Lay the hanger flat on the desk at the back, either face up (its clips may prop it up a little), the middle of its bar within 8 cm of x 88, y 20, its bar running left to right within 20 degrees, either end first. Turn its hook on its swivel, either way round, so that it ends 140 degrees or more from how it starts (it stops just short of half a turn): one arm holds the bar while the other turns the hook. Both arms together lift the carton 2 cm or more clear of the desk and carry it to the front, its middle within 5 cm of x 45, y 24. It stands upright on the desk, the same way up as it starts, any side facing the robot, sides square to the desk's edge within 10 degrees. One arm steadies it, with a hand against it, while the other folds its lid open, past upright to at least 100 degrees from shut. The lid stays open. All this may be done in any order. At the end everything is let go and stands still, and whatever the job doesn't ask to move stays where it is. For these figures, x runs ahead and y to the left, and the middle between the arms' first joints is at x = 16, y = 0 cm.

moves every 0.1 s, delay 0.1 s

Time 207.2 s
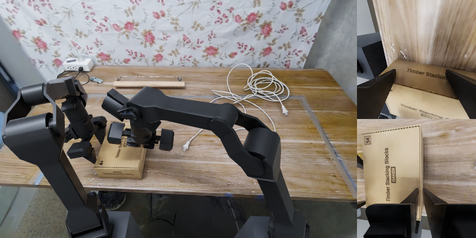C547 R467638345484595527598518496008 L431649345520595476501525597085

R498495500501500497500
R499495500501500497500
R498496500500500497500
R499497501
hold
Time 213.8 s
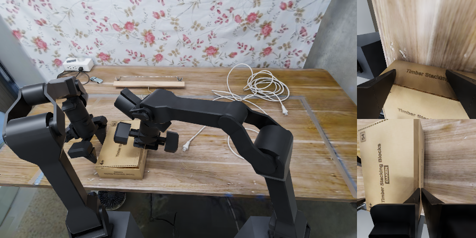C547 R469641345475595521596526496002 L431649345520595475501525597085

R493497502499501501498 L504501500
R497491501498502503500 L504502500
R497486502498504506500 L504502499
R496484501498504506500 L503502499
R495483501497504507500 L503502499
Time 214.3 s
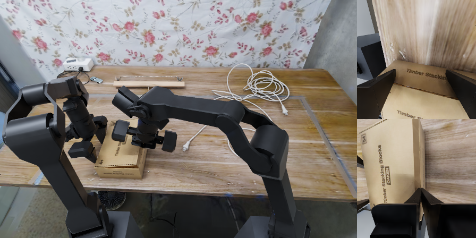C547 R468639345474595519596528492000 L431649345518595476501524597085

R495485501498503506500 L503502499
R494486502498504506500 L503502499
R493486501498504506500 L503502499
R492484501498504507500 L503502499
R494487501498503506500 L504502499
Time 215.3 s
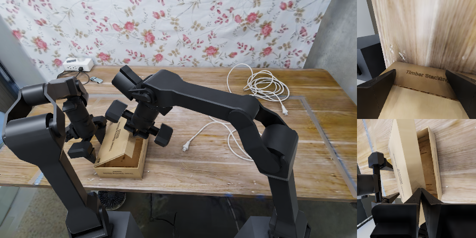C547 R462625345458589517586545477000 L430650345517596476500524597085

R491492501497504505500 L504501499
R490491501497504506500 L504501499
R492494501498503505500 L504501499
R492496501498503504500 L503501499
R491495501497504504500 L503501499
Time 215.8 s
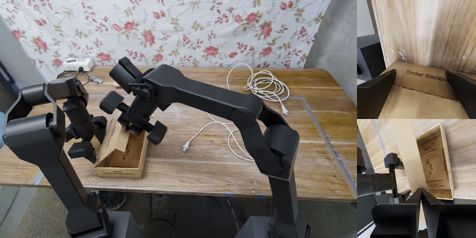C547 R457619345449584517579554471000 L430650345518596476500524597085

R490495501496504504500 L503501499
R490496501497504504500 L503501499
R490496501497504504500 L504501499499500495500
R489496500497504504500 L504501499499501493500
R489496501497504504500 L504500500500501492500
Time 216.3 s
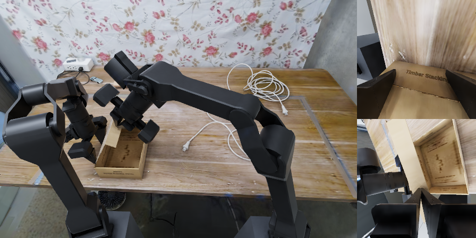C547 R452614346442580518571560464000 L431650345521595476501524597085

R490499501497503503500 L503500499500501493500
R490499500497503504500 L503500500500500493500
R489499500496504504500 L503500500499499492500
R487499500496504504500 L502500499499498492500
R489501500497504503500 L501500500500498494500
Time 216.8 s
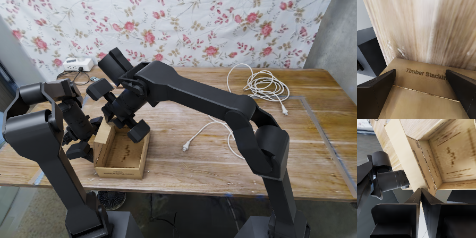C547 R445610346436574518563565457000 L432650345532591475505525597085

R489501499497504504500 L502500500500499494500
R489501500497504504500 L501500500500499493500
R488502500497504504500 L501500500500498492500
R489502500497503503500 L502500500499498493500
R490504501497503502500 L502500500499499495500
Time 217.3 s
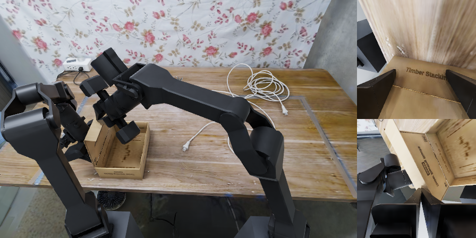C547 R439608346430569520553569451000 L432650345543587476504524597085

R491504500497503502500 L502500500500499496500
R492504500497503502500 L501499500500499496500
R493505500497502502500 L501500500500499496500
R494505500498502502500 L501500501500499496500
R495506501498502501499 L501500500500499497500
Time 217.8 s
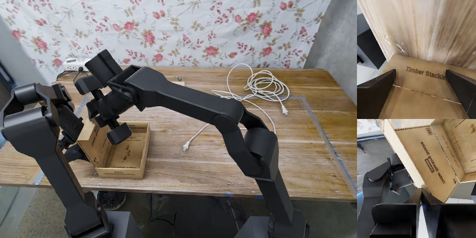C547 R434607346426565521547570446000 L432650345550583476504525597085

R496506501
R496505501498502500500
R496506501
R497507501498502500499
R497506501499502501499
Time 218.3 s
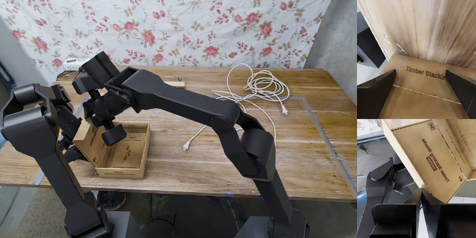C547 R431606346425562521543571444000 L432650345552582477504525597085

R497506501
R497507502498502500499 L501500501
R497506502
R497506501498502500499
R497506502
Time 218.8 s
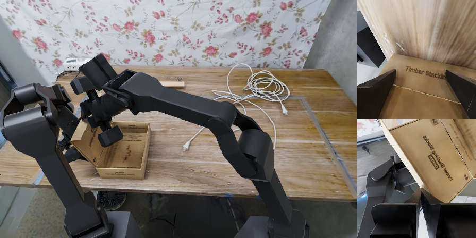C547 R429606346423560522540571442000 L433650345552582476505525597085

R497507501499501500499
R496505501498502501499
R499507502
R501506502
R501507501
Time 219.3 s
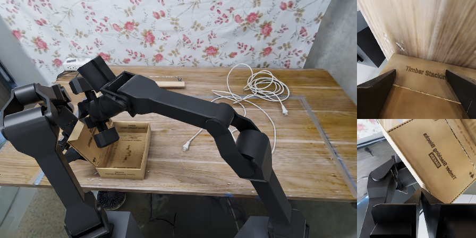C547 R427606346422558523536571440000 L433650345552582476504525597085

R501506501
R501507501
R501506501
R502505502
R501504501
R501504501
R500503500
R500503500
R500503501
R501503501
R501503501
R500503500
R501504501
R500503500
R499503500 L494499498501497499500
R497503501 L488499497501495499500
R496503501 L485499497500493500500
R498503501 L491500498500496500500
R498503501 L492499498501496501500
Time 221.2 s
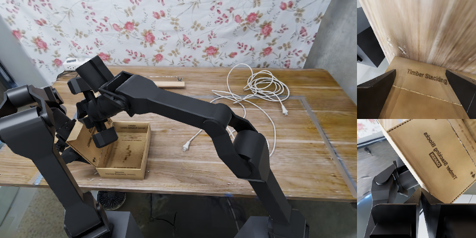C547 R426607346422558523536571440000 L429650344554582481498524597085

R497504501 L489497497501495501500
R497504501 L486496496501494501500
R498503501 L488497498501495501500
R498498501 L489496498502495501500
R497494501 L488494497502495502500
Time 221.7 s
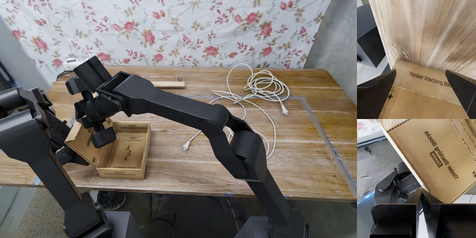C547 R425607346422559522536571440000 L424648343555583487490522597085

R497490501 L487493496503495502500
R498492501 L492496498502497501500
R503491500 L495496498501498501500
R508486500 L495495499502498502500
R510484501 L494494498503497502500
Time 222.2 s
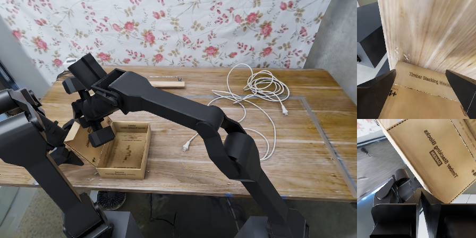C547 R425606345424561522539569439000 L419646342553584493483519597085

R511483501 L494494497502497502500
R506489501 L496496499
R508492500 L498499500
R513493500
R516493499
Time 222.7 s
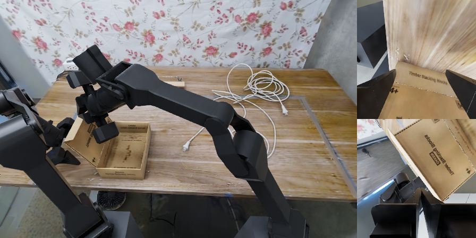C547 R429602345424561522538569439000 L417644342552586497479516597085

R515493500
R514493499
R511493499
R512495500501500501533
R514496500501500501533
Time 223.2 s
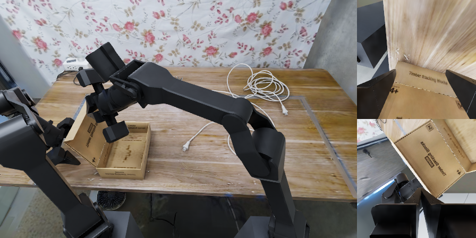C547 R436600344424561522538569439004 L417644342552586497479516597085

R515496500501500501526
R515496499
R514496499
R513495500
R512495500
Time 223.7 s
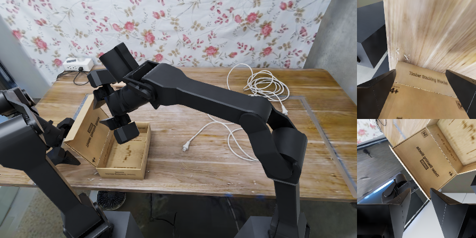C547 R443600344424561521538569439034 L417644342552586497479516597085

R511495500501500501535
R510497499501500500535
R509496500501500501521
R508497501
R507495500
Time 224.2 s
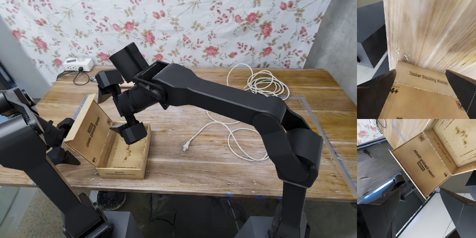C547 R448600343424561521538570439069 L417644342552586497479516597085

R507496500
R506496500
R505496500
R505496500
R505495501
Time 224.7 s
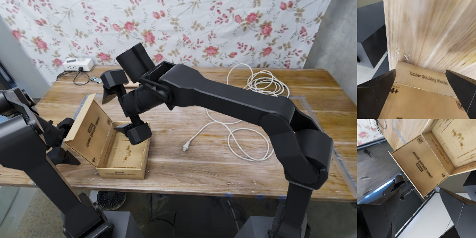C547 R451600343423561521538570439069 L417644342552586497479516597085

R505496500
R505496501
R505496500
R505497501
R505495500
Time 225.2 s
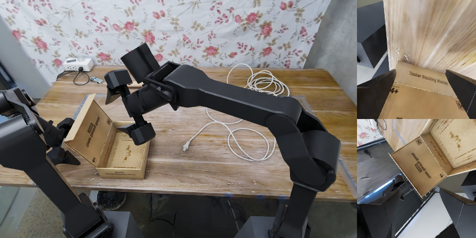C547 R453600342423561521538570439069 L417644342552586497479516597085

R505495501
R505496500
R503497500
R501496501
R500496501
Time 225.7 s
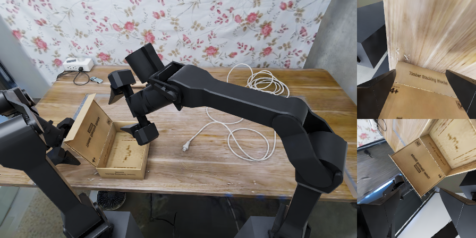C547 R455600342423561521538570439069 L417644342552586497479516597085

R500496501
R501496501
R500496501
R500497501
R500497500
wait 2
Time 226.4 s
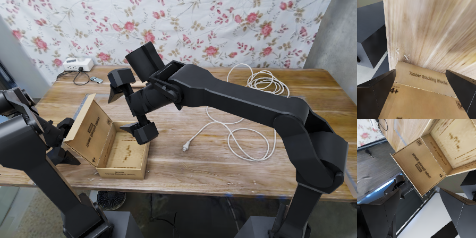C547 R455599342423560522538570440069 L417644342552586497479516597085

hold
hold
hold
hold
hold
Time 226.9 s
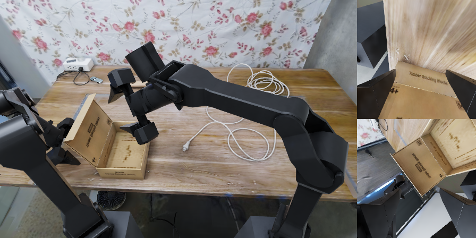C547 R455599342423560522538570440069 L417644342552586497479516597085

hold
hold
hold
hold
hold
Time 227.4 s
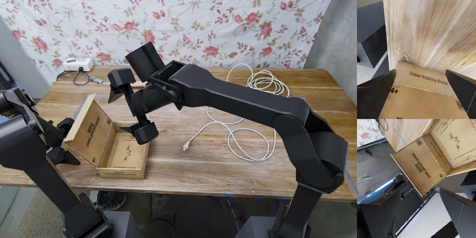C547 R455599342423560522538570440069 L417644342552586497479516597085

done
